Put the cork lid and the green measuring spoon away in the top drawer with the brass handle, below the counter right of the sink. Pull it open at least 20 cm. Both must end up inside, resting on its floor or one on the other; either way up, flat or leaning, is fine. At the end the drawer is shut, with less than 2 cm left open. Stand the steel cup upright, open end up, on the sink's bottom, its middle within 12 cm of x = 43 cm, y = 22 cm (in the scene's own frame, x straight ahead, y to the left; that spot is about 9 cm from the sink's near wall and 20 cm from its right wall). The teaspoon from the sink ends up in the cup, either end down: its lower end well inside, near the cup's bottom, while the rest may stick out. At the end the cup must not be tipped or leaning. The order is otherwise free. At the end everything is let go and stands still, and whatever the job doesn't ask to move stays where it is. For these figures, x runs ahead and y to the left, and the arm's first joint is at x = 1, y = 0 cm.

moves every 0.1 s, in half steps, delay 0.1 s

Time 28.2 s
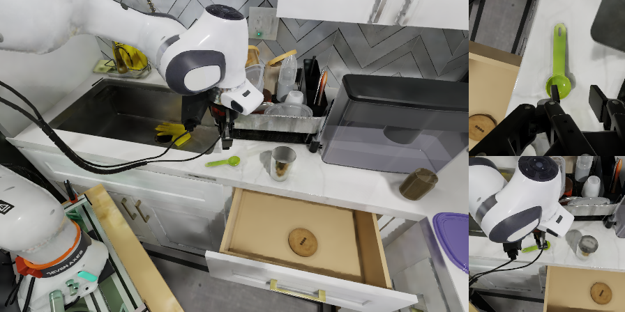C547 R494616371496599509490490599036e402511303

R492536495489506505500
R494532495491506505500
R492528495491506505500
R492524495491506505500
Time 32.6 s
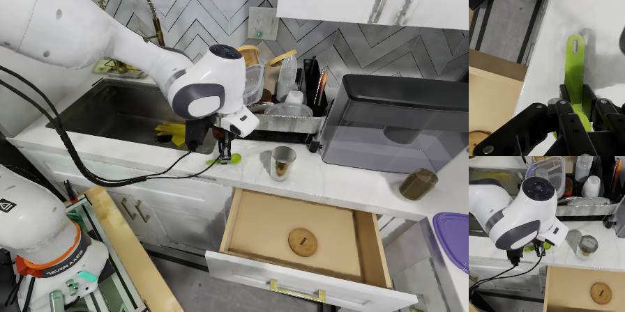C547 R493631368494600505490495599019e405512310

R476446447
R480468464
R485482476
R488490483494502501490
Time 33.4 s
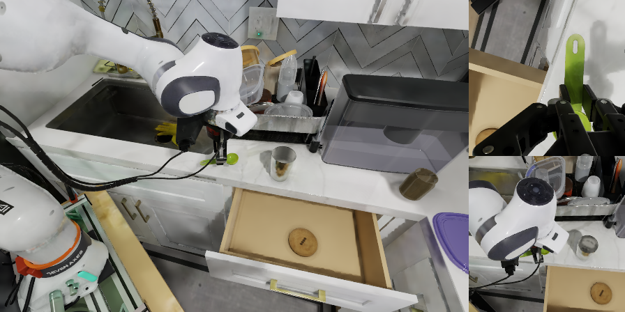C547 R490625362494600504491495599019e401511300

R498492496
R500496498
hold
hold
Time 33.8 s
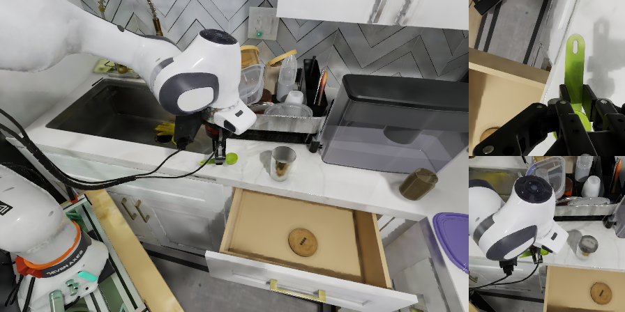C547 R490624362494600504491495599019e400511300

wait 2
R516514482
R530526463498502502490
R547538443
R558548432496500502490
R564550435
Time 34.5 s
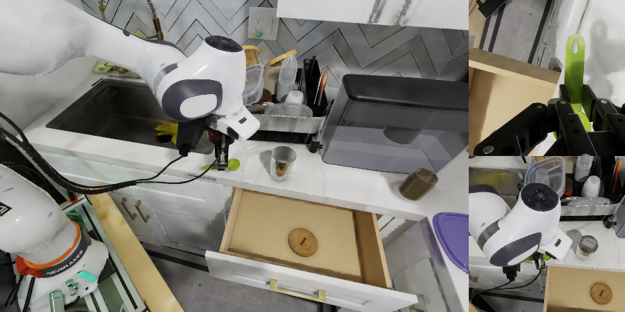C547 R492628354492600502493497600019e402511301

R571548439496498500490
R575548444
R577548444498498498490
R579550442498498498490
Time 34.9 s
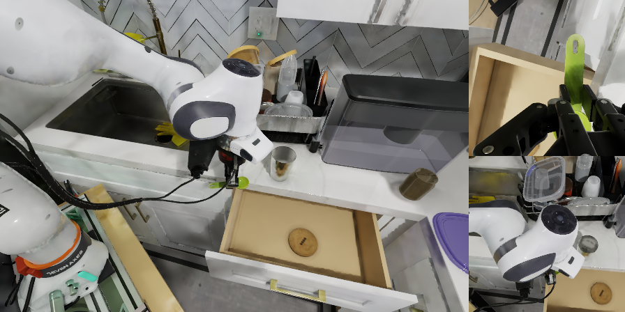C547 R500635342491600500494500600019e407512307

R581550440
R581550438496498498490
R581556440
R579562440494498497490
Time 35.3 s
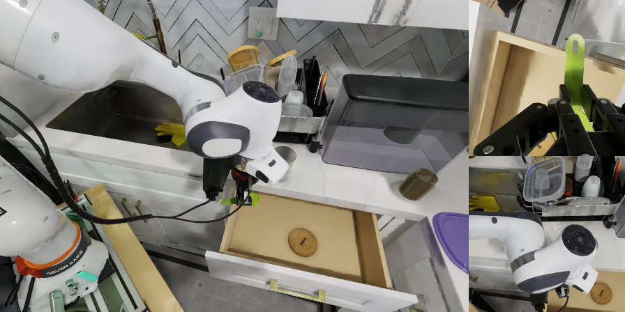C547 R507640334490599498494501600019e413514314

R577566442494498497490
R570578451492498497490
R563588459492498497490
R556594468492498497490
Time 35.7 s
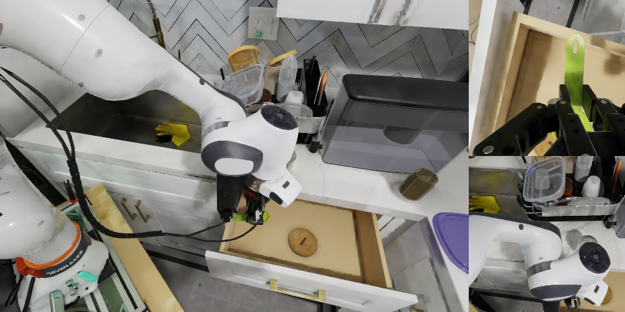C547 R513650326488599496495504600019e421518324

R546602481492498497490
R538604488492498497490
R533606494492498497490
R528606497492498495490
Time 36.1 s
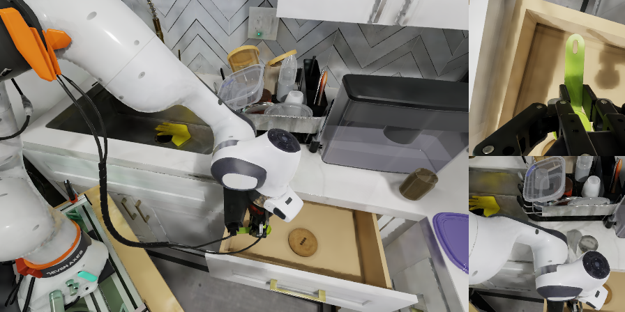C547 R514664324486599492495508600019e430525332

R528606497494498495490
R529592495494498495490
R529588493497498494490
R529586493499498494490
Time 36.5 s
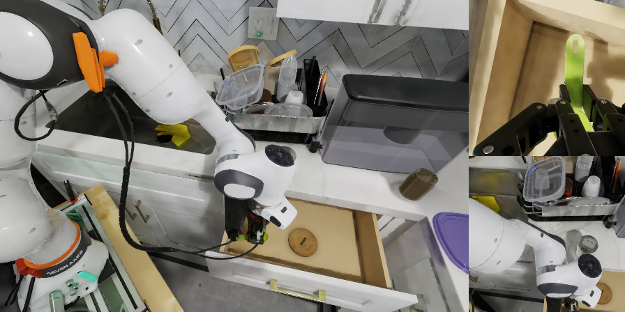C547 R514678324485598488495511599019e437533339

R529580493501498494490
R527576491501498494490
R529554489501498492518
R529532491501498492518
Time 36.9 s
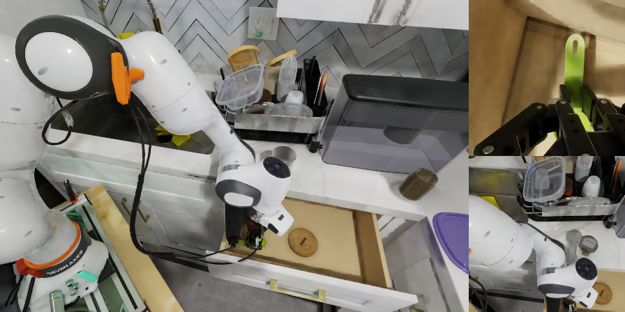C547 R513688324485598488496512599019e441538342

R529516493501498492518
R529508495503498492509
R526506497503498492500
R525506495503498492500
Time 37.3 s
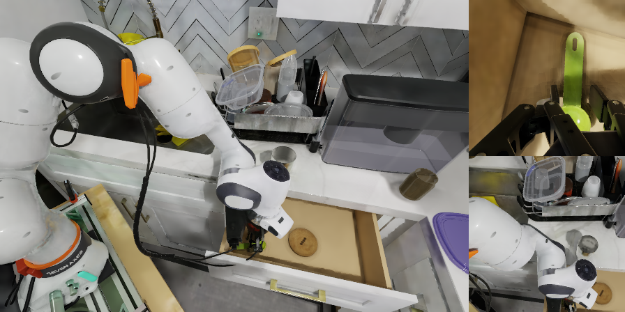C547 R515689324486598488496512599037e443540342

R521506494
R513506495
R506506499
R502504500
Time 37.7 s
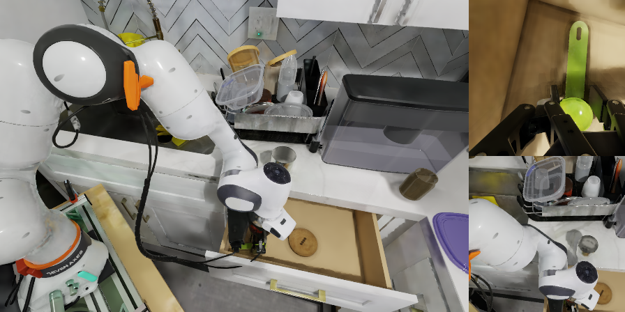C547 R517690323489599488495511599036e443541342

hold
hold
R502468502
R504440502500498500500
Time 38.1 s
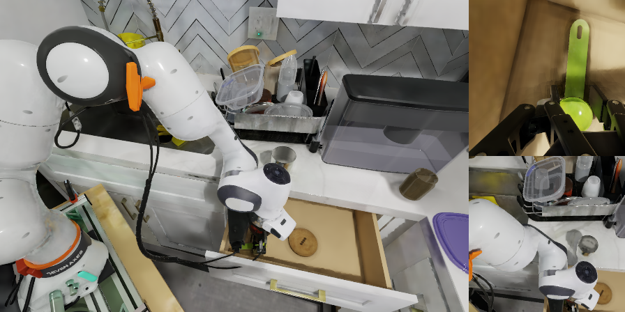C547 R517690323489599488495511599036e443540342

R511398495504486498500
R511364489506474497500
R508346481511464495490
R501344476515458494490
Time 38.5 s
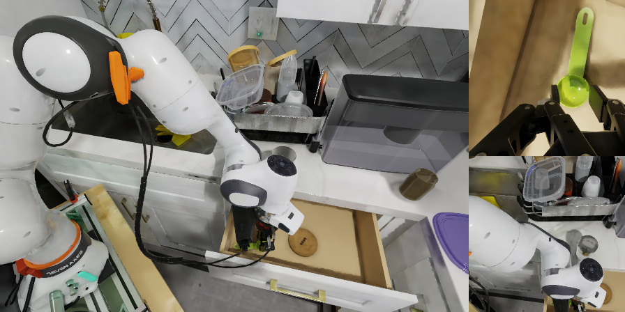C547 R525677322495599489485510598034e439535338

R484356464517452494487
R471370457517450494495
R454388441517450494490
R441402431515448494494
